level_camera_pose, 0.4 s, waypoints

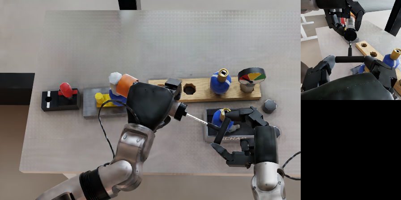R 125 746 244, -84 31 44, 45 -3 89, 58, tips -15 48 130, -16 116 128, -47 42 59. L 19 739 296, 35 89 29, 42 -43 80, 34, tips 8 63 125, 9 104 132, 45 42 56. Camera 865, -3 92 39, 100 3 0
R531686311416531544545497589058t500500500i500500500m500500500 L505685324535589529542457580034t500500500i500500500m500500500

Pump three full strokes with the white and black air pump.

R539687308415530543545498589042 L505685324535589530542457580015
